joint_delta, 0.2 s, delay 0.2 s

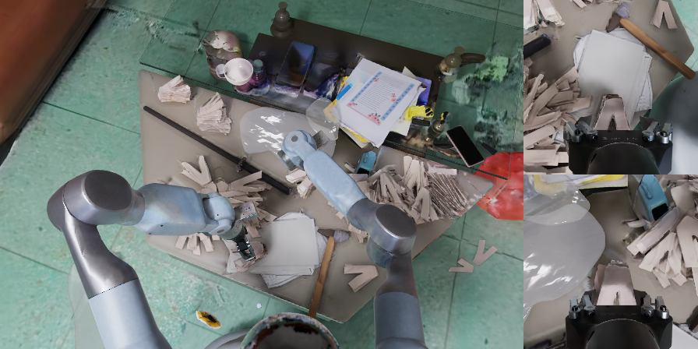R joints 8 84 -53 40 146 0 73, 660 -110 87, 19 -18 -97, -78 -63 -3, 65. L joints -47 -64 118 -103 -95 23 7, 391 74 125, -1 -28 -96, -93 -34 11, 84. Camera 44 35 1409, 42 1 -91, 3 -100 0

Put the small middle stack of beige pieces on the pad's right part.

R510490505523504506515480 L494489513501489485502501
